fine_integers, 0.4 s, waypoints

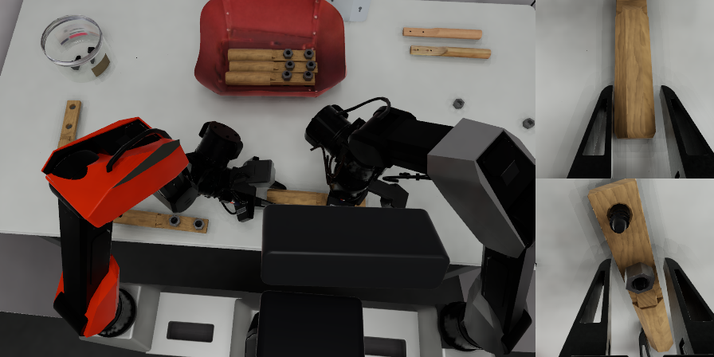R 214 -83 28, 0 1 -100, -96 29 1, 35. L 216 26 15, -4 -87 -50, -100 4 0, 33. Camera -41 48 800, 35 0 -94, 4 -100 1
21433,-8331,2754,-18650,25245,132,3468,21605,2621,1463,15440,-16087,8869,3255

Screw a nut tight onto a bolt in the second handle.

21338,-8554,3072,-21260,23103,82,3534,21602,2594,1409,15441,-16090,8853,3184
